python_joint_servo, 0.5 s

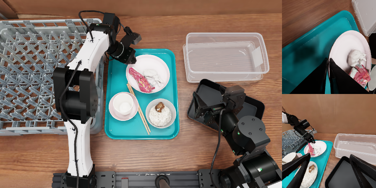R joints 19 30 19 -6 2 9, 268 -165 214, 93 27 -26, 25 -96 -12, 88. L joints -11 138 116 -59 30 23, 480 80 53, 4 -52 -85, -60 -69 39, 5. Camera 65 39 788, 33 2 -94, -2 -100 -2
right.servo_j([0.334, 0.528, 0.325, -0.101, 0.033, 0.159])
right.gripper.move(0.088)
left.servo_j([-0.186, 2.413, 2.024, -1.024, 0.520, 0.409])
left.gripper.move(0.005)

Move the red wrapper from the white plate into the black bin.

right.servo_j([0.454, 0.856, 0.667, -0.299, 0.020, 0.078])
left.servo_j([-0.207, 2.258, 2.115, -1.204, 0.532, 0.351])
left.gripper.move(0.000)
